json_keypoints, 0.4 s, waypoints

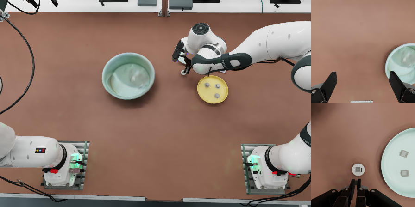R 502 -141 61, 2 0 -100, 93 -38 2, 10. L 612 523 417, 3 -5 -100, 1 -100 5, 89. Camera -55 37 1038, 33 1 -94, 1 -100 -1
{"right": {"points": [499.9, -141.1, 180.5, 488.1, -135.2, 60.3, 515.8, -146.4, 60.8]}, "left": {"points": [608.7, 528.7, 537.2, 612.3, 468.6, 420.0, 611.5, 577.2, 414.7]}}

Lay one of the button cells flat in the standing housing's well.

{"right": {"points": [511.1, -124.5, 153.0, 501.0, -120.9, 33.0, 519.7, -128.6, 32.9]}, "left": {"points": [608.7, 528.7, 537.3, 612.3, 468.6, 420.1, 611.5, 577.2, 414.8]}}
